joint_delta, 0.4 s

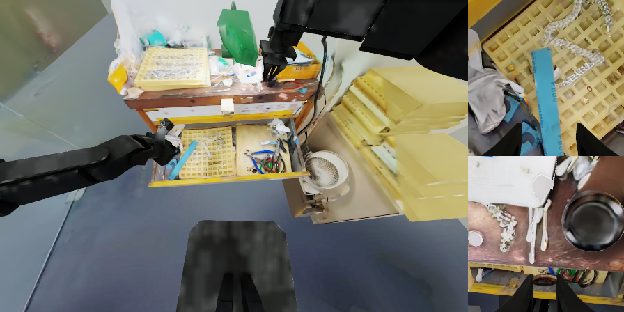R joints -93 19 95 -69 -109 -44 73, 692 -85 319, 8 15 -99, 8 -99 -14, 17. L joints 43 -65 -79 119 53 25 -38, 500 258 156, 59 -21 -78, -54 -82 -19, 41. Torso joints 109. Base. Camera 219 21 567, 52 1 -85, 2 -100 0

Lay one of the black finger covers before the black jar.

R520498510512492512479515 L428503494472501561595508
